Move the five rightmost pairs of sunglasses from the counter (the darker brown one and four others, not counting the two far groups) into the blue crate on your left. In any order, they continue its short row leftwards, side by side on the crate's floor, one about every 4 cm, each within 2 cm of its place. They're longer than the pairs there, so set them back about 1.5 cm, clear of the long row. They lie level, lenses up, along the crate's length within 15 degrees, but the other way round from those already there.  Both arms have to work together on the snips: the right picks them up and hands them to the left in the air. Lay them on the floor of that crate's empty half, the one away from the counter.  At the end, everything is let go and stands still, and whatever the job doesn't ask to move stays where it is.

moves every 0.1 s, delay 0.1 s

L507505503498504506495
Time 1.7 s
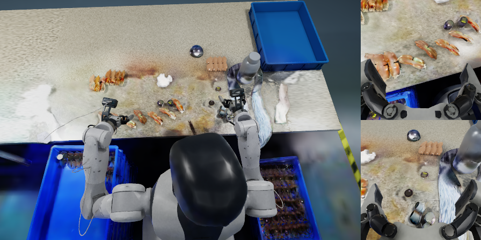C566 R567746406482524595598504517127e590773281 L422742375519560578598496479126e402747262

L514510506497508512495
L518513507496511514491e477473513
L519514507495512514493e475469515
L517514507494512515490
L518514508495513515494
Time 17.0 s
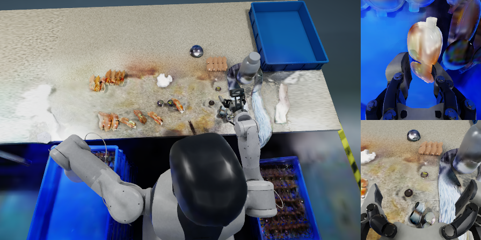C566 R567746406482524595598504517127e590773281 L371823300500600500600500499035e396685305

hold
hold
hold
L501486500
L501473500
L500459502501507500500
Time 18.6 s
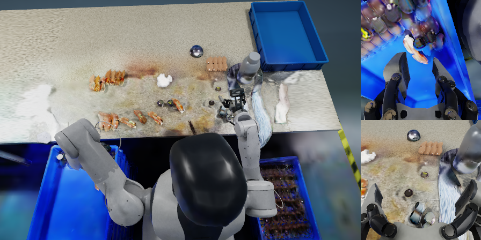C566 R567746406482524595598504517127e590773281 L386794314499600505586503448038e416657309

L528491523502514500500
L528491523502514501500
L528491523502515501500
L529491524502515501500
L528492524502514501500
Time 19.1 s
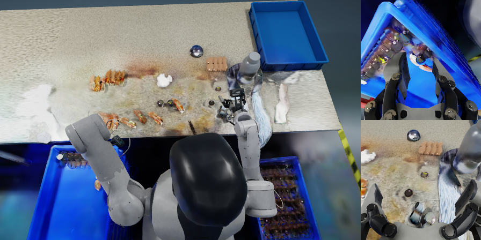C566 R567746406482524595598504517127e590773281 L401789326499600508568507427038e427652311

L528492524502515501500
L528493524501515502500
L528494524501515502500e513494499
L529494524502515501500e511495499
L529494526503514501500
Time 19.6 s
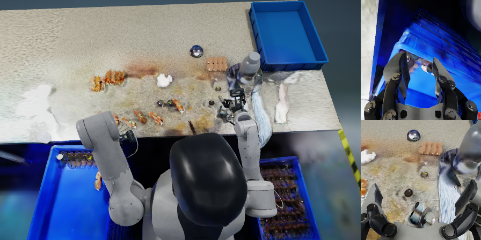C566 R567746406482524595598504517127e590773281 L414786337499599510547510412038e436649313

L528495526502515502500
L528496525502515502500
L528496524502515502500
L528497524502515502500
L528498525501514502500e510502503
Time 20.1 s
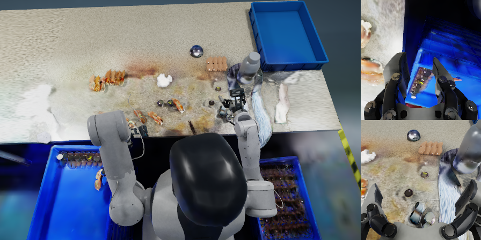C566 R567746406482524595598504517127e590773281 L428784349498599514522514403038e444649314

L528499524501514502500e509503504
L530499525502515502500
L529500524502515502500
L529501524502514502500
L529501524501514502500
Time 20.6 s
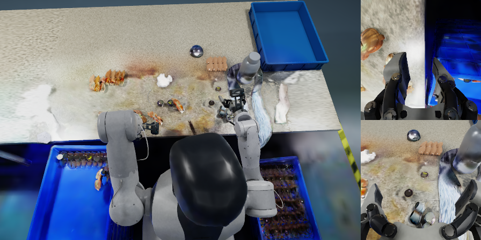C566 R567746406482524595598504517127e590773281 L440784360498599516499516401038e450650316

L529501524501514503500
L529501524502514503500e508508506
L529501524502515502500e506508506
L530501524501514502500
L529501524501514503500
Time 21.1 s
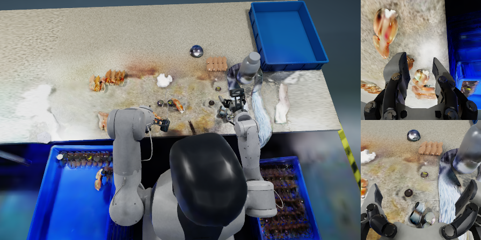C566 R567746406482524595598504517127e590773281 L453784371497598519474517405038e456654319

L530501524502514502500
L529501524502514502500
L529501524501514503500e504513507
L529501524501514503500e501514508
L531500524502513502500
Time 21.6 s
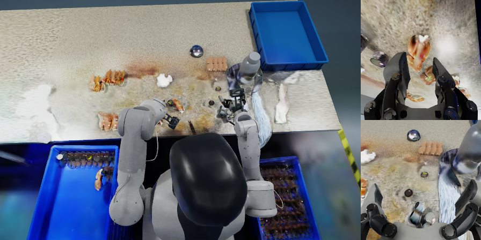C566 R567746406482524595598504517127e590773281 L467785383496598521450516415038e462660322

L530501524502514502500
L530501524501514503500
L528501524501513503500e502519509
L530501524502514503500e499521509
L531501523502513502500
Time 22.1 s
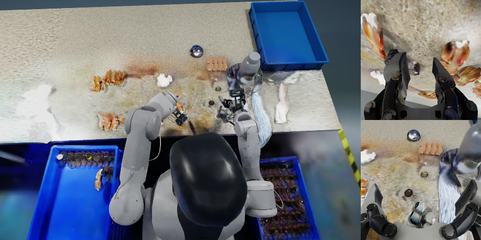C566 R567746406482524595598504517127e590773281 L480785395496597524429514431038e466668325

L521501514501508501500
L516500513501507501500
L515500514501508502500e499516505
L517500515501508502500e499518506
L514501508500504500500
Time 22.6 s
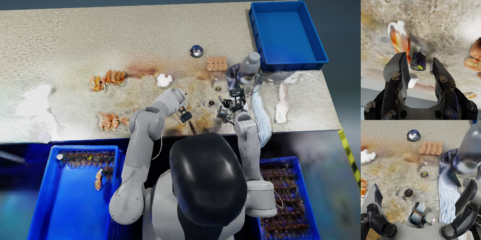C566 R567746406482524595598504517127e590773281 L490785403496596526418512444038e468676327

L511501507500503500500
L509500507500504501500
L508500508501504501500
L506500507501503501500e497509503
L505501505500503501500e495509503
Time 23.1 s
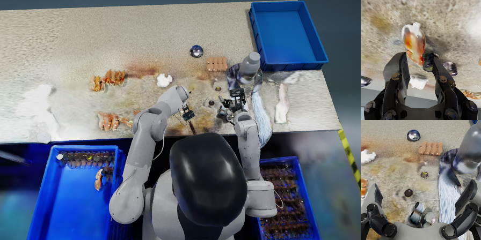C566 R567746406482524595598504517127e590773281 L494785407495596527413510451038e470682329

L508501504
L507500504500502500500
L506500505501503500500
L504500503
L501500502
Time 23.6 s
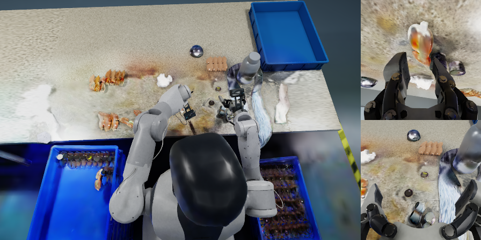C566 R567746406482524595598504517127e590773281 L497786408497596527412510454038e470685329

hold
hold
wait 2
L500508503
L500514504500499500500
L500516503
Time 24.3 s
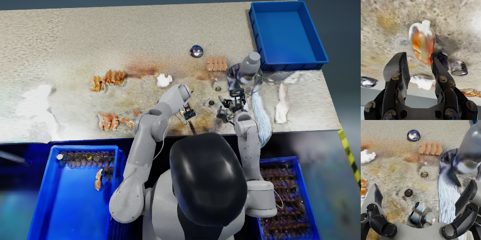C566 R567746406482524595598504517127e590773281 L497787409497596528412511454038e470687329

L500512503
L499510504
L499508503
L499507502
L500507502500499501500e496512501
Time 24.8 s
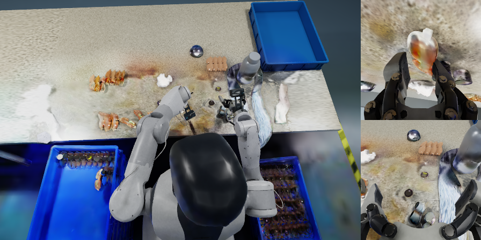C566 R567746406482524595598504517127e590773281 L497793411497596528412511453038e471695330

L500507502e496513501
L503508500
L501504501
L500502501500499499494
L500500500500499500494
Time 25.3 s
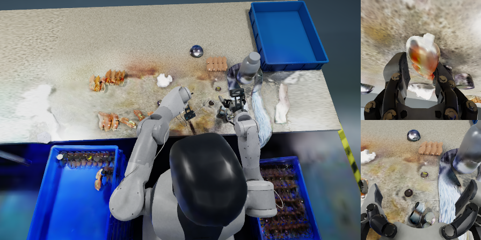C566 R567746406482524595598504517127e590773281 L497795412496596528413510453037e470699330

L500500500500500500489
L500500500500500500489
L500500500500500500489
L500500500500500500489
L500500500500500500494
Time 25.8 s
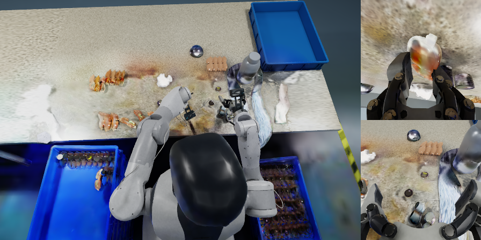C566 R567746406482524595598504517127e590773281 L497795412496596528413510452027e470699330

L500500500500500500494
L500500500500500500494
L500500500500500500504
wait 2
L502487497499499499500
L505473495498498499500
L503461494496492497500
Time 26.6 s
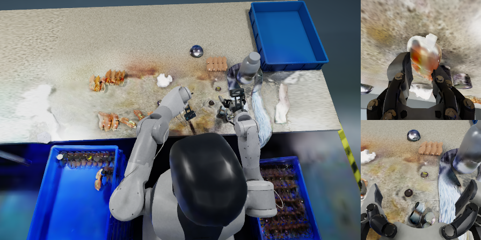C566 R567746406482524595598504517127e590773281 L498791410496597526414510451027e469695330

L499459491495487495500
L488471486494485495500
L481483482494484495500
L474495479494485496500
L473498478494487497500
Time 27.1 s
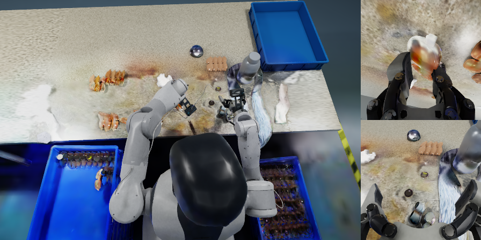C566 R567746406482524595598504517127e590773281 L491780403499599515431510428027e461681330

L472500477494487497500
L472500478494487497500
L471499479495488498500e486480495
L471499479495488499500e490480494
L467499480495487500500
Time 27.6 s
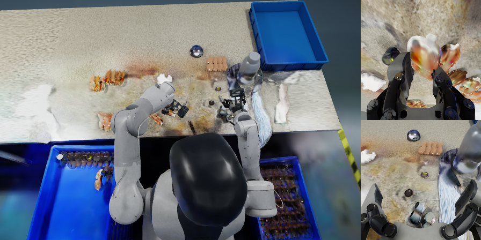C566 R567746406482524595598504517127e590773281 L479780392502600506448506415027e451674329

L468500479495487500500
L469500479495487500500
L470500479495487499500
L469500479496487500500
L469500479496487500500e491487493
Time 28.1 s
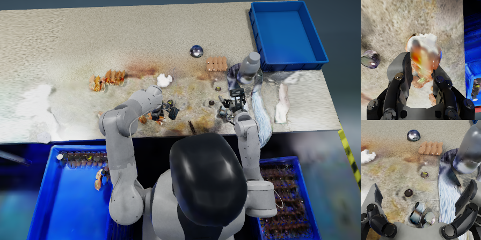C566 R567746406482524595598504517127e590773281 L463781381503600496472497404027e442667325

L470500478495487500500e492488493
L468500479496487501500
L469501479496487501500
L470500479496487501500
L469500479496487502500
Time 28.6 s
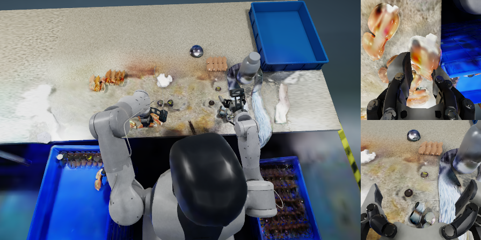C566 R567746406482524595598504517127e590773281 L448781370505599489495489401027e437662322

L469500479496487502500
L469500479496487502500
L469500479496486502500
L470500479497486502500
L469501478497487502500
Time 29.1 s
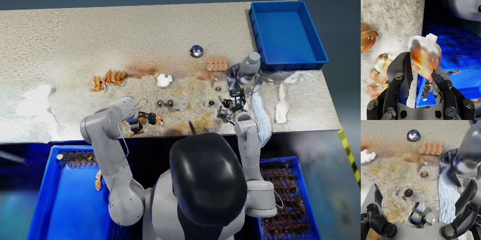C566 R567746406482524595598504517127e590773281 L434781359505598483519483403027e431659319

L470501478497487503500
L470501478497487503500
L470501478497487503500e481498490
L469501478497487503500e479499489
L472502479498487502500
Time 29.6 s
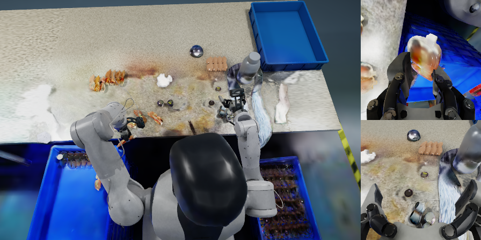C566 R567746406482524595598504517127e590773281 L419782348505598479541479411027e425658315

L471502479498487503500
L470503478498486504500
L470504478498487504500
L471505478498487503500e481502489
L471505478498487503500e479503488
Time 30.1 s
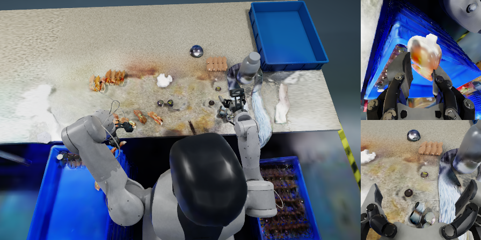C566 R567746406482524595598504517127e590773281 L405784337504597477562479424027e418658311

L472505478499486503500
L472505478499487504500
L471506477498487504500
L472507478498487504500
L471508478499487505500
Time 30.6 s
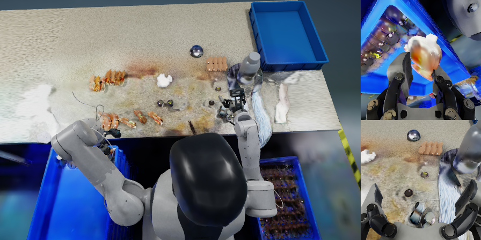C566 R567746406482524595598504517127e590773281 L391787326504597475579481441027e410659306

L471508478499487505500e482506488
L471508477499486504500e481507487
L472508479500486504500
L471509479500486505500
L472511478500485505500
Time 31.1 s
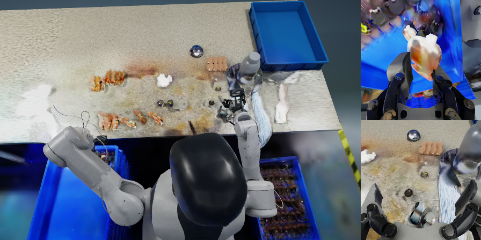C566 R567746406482524595598504517127e590773281 L379791317503597475590487459027e404663303

L472514478500485505500
L473516479499486505500
L476521481499487504500
L479525483500488504500
L483529486500488504500
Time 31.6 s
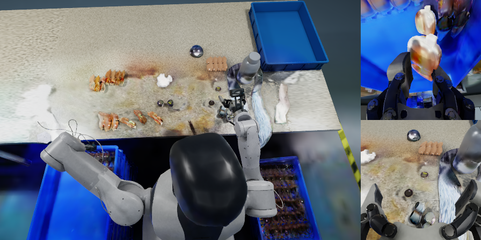C566 R567746406482524595598504517127e590773281 L365801306501597475599495485027e398671300

L486531489500487504500
L492519494500492503500e490517495
L496518495500497501500e492516495
L498520500501498500500
L497521498500498501500
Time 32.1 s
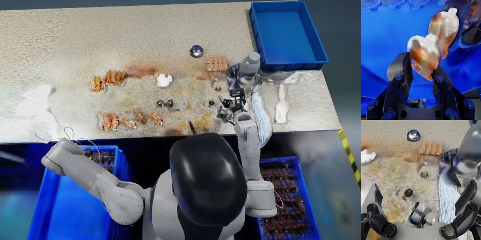C566 R567746406482524595598504517127e590773281 L362812303501597476600499498027e393681299

L497514498
L499511500
L499511500
L500511500
L499509500
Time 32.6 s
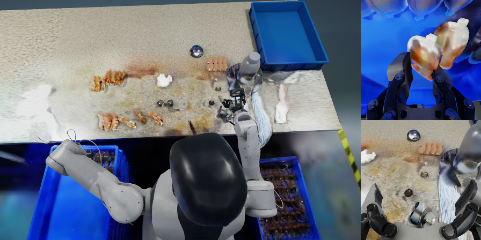C566 R567746406482524595598504517127e590773281 L361818302500597475600500499027e393687300

L499507501
L500507501
L500507501
L500507501
L500504501
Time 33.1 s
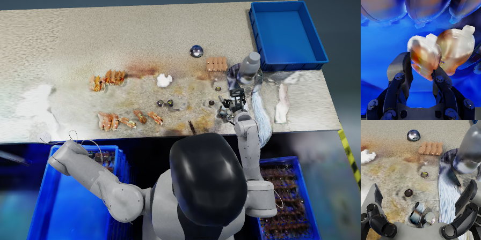C566 R567746406482524595598504517127e590773281 L361822302500597475600500499027e393690301

hold
hold
hold
hold
L500500501500499500514
L500500501500499500511
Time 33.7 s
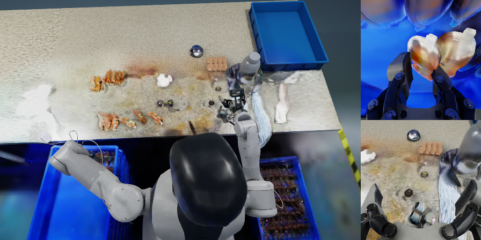C566 R567746406482524595598504517127e590773281 L361822302500597476600500499029e393691301

L500500500500500500507
hold
hold
hold
L500486500
L500472500
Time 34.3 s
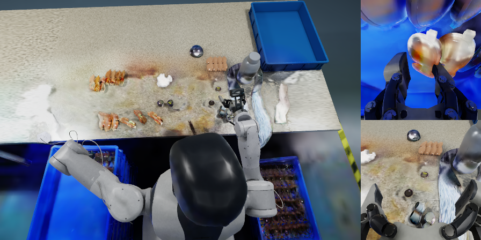C566 R567746406482524595598504517127e590773281 L361821302500597475600500499037e393689301

L499459501501507498500
L500454501502515497500
L506458507503516496500e504460486
L512464512503516496500e506466489
L518473517503517496500
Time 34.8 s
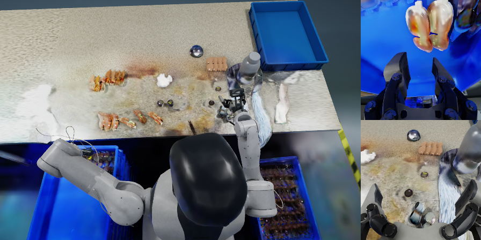C566 R567746406482524595598504517127e590773281 L363801304500597478597495476037e395672297

L522480520502518496500
L525485522502517496500
L526488524502516496500
L528490525502515496500
L528490525502515497500
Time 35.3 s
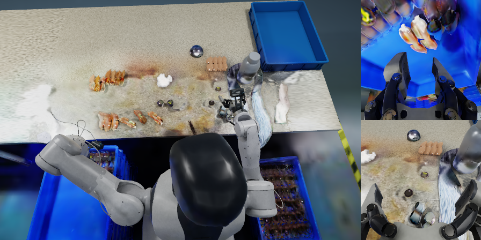C566 R567746406482524595598504517127e590773281 L374794315500598481585490448037e400663297

L528490525502516497500
L528490525502516497500
L528491525502515497500
L528491525502515497500
L528492525502516497500e505496502
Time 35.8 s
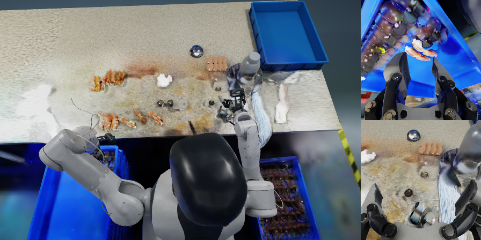C566 R567746406482524595598504517127e590773281 L387789327499599484567488427037e404659300

L528492525502516497500e504497502
L529493525502515497500
L529493525502515497500
L529495524502516497500
L528496525502516498500
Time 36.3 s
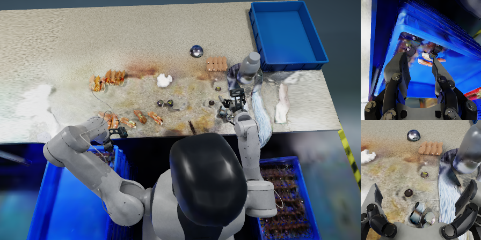C566 R567746406482524595598504517127e590773281 L400786338500599486546488412037e408658303

L528497525502516498500
L528497525502516498500
L528498525502516498500
L528498526502516498500
L528499525502515498500
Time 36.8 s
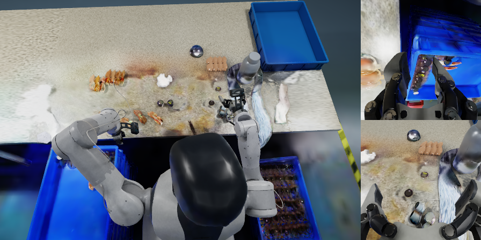C566 R567746406482524595598504517127e590773281 L413784350500599490519490402037e413659308

L528499525502515498500
L528500525501516499500
L528501525502516499500
L529502525502515498500
L528502524502515498500
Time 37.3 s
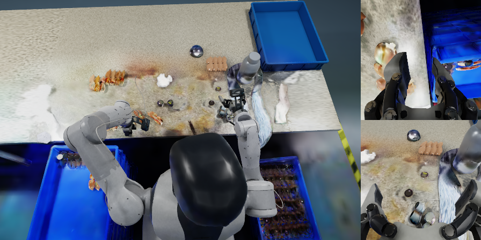C566 R567746406482524595598504517127e590773281 L427784362500600493491493401037e419662315

L528501525502515499500
L529501525501515499500
L529501526502516499500
L528502525502515499500e526508514
L528502524502515499504e529508514
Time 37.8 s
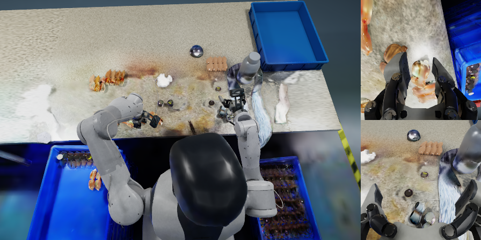C566 R567746406482524595598504517127e590773281 L441785374500600495463496407037e426667321

L525502525502515500500
L515501516501509500500
L515501514501508500500
L515501515501509500500
L518501515501509500500e523505506
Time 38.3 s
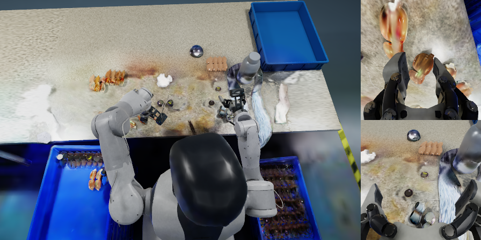C566 R567746406482524595598504517127e590773281 L451785383499600497445498417040e436671326

L510501510501505500500e520501504
L505500508501504501500
L504500508501504500500
L508500508501505500500
L507501507501504500500
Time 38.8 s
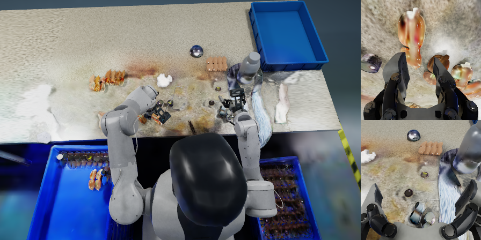C566 R567746406482524595598504517127e590773281 L456786388499600499436499423040e444673328

L507501506501503500500
L505500505500503500500e513502501
L506500505500503500500e514501501
L502500506501503501500
L501500504
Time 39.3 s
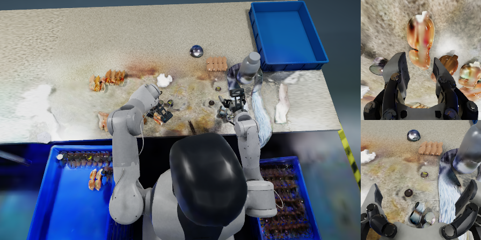C566 R567746406482524595598504517127e590773281 L459786391500600499432499427040e448675329

hold
hold
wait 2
L500508501
L501514501
L500516499
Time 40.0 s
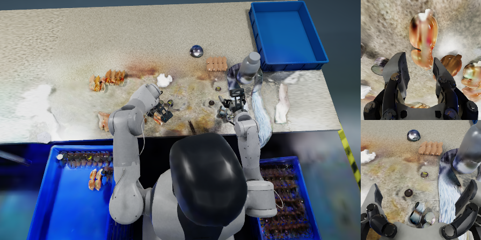C566 R567746406482524595598504517127e590773281 L459787391500600500431500427040e449676329

L500512500500501500500
L500510500
L500508500
L500508500
L500507501
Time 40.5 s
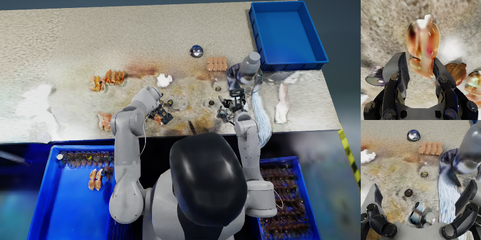C566 R567746406482524595598504517127e590773281 L459793391499600500431499428040e449680331

L500507500
L500507500500501500500
L501504500
L500502500500500500494
L500500500500500500494
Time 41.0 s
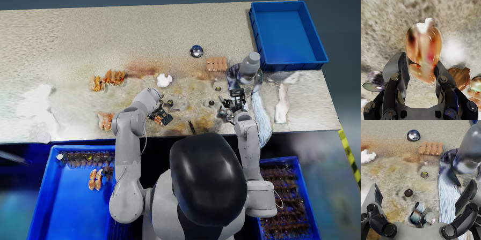C566 R567746406482524595598504517127e590773281 L460796391499600500430499429039e449682331

L500500500500500500489
L500500500500500500489
L500500500500500500489
L500500500500500500489
L500500500500500500494
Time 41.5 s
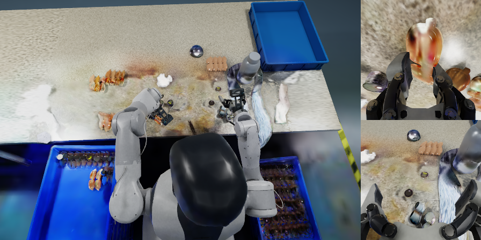C566 R567746406482524595598504517127e590773281 L460796391499600500430499429029e449682331

L500500500500500500494
L500500500500500500494
L500500500500500500504
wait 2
L500486500499498499500
L500472500497496499500
L495464498495491499500
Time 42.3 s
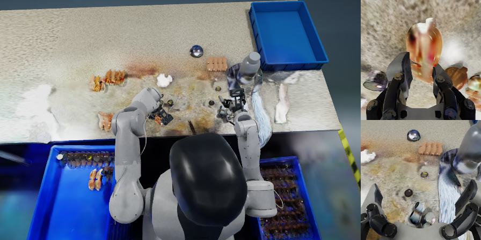C566 R567746406482524595598504517127e590773281 L460791390500600497432498427029e448680330

L490466495494487499500
L481478488494483500500
L476489484494482500500
L472497478493484501500e494491497
L471499477493485501500e497491497
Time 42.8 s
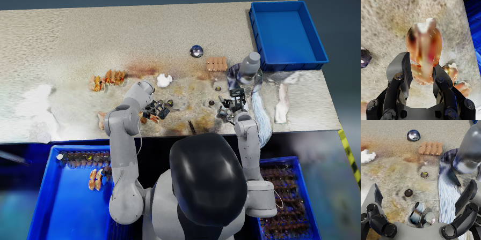C566 R567746406482524595598504517127e590773281 L451782383505599486455489412029e444674328

L469499476493486502500
L469499476494486502500
L470499476494486502500
L471499476494486503500e500493497
L471500476495485503500e504494498
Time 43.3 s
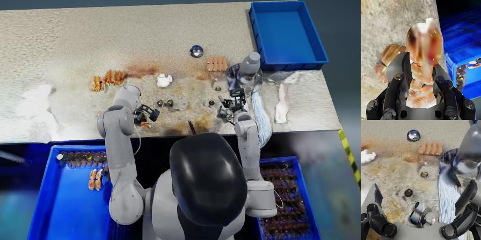C566 R567746406482524595598504517127e590773281 L437782372507597476479478405029e440670327

L469499476495486504500
L468499476495486504500
L470499476495486504500
L470499476495486504500e502497499
L471500476496486504500e504498500
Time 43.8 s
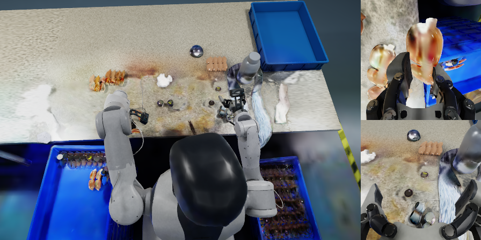C566 R567746406482524595598504517127e590773281 L425782361508595471502470405029e439668325

L469500475497486505500
L469500474497486505500
L470500476497486505500
L470501476497486505500
L471502475498486505500
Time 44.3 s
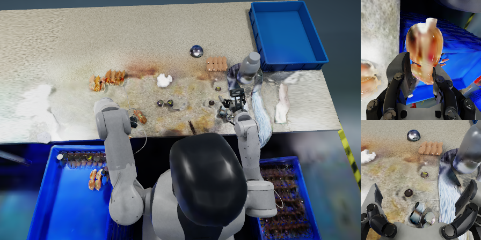C566 R567746406482524595598504517127e590773281 L409782349508594468530467410029e439667325

L470503474498486505500e499504501
L471504474498486505500e499505502
L470504474499486506500
L470505474500486506500
L470505474500486505500
